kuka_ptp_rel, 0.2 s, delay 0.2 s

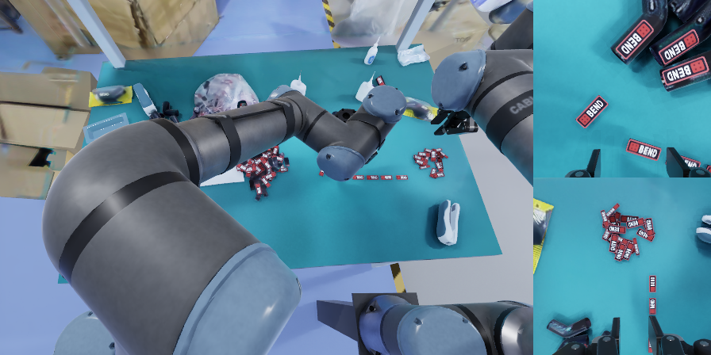R joints -88 -86 -112 -71 90 92, 449 -417 205, 0 1 -100, -100 0 0, 28. L joints -131 -122 -93 -55 90 -60, 404 -223 39, 0 0 -100, 32 -95 0, 58. Camera 82 -2 761, 39 0 -92, -1 -100 0

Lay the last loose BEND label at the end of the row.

R: GRIP(27.7)
L: PTP_REL {A1 0.99, A2 -0.31, A3 -1.50, A4 2.06, A5 -0.26, A6 -8.93}
L: GRIP(71.1)
